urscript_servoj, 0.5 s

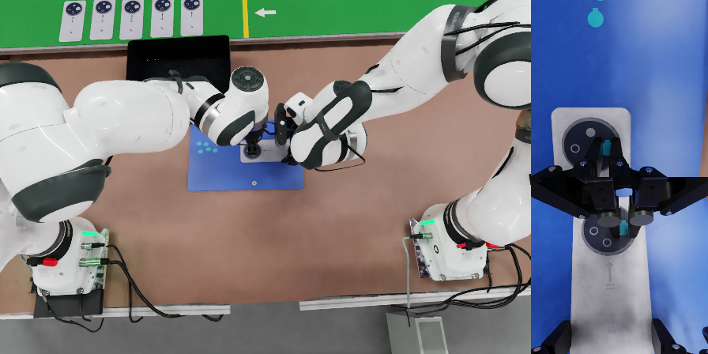R joints 28 27 33 -144 40 186 -73, 258 -84 9, 1 35 -94, 100 -2 1, 73. L joints -90 34 27 -119 -25 148 -135, 274 14 20, 0 1 -100, 100 0 0, 11. Camera -158 -8 1029, 31 -1 -95, -4 -100 0
servoj([0.4831, 0.4774, 0.5677, -2.5072, 0.6934, 3.2472, -1.2819]) # right
rq_move(46) # right
servoj([-1.5788, 0.5847, 0.4664, -2.0728, -0.4359, 2.5757, -2.3630]) # left
rq_move(224) # left

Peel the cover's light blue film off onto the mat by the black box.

servoj([0.4835, 0.4744, 0.5672, -2.5133, 0.6941, 3.2434, -1.2816]) # right
rq_move(84) # right
servoj([-1.5983, 0.5391, 0.4927, -2.0856, -0.4165, 2.5445, -2.3732]) # left
rq_move(243) # left
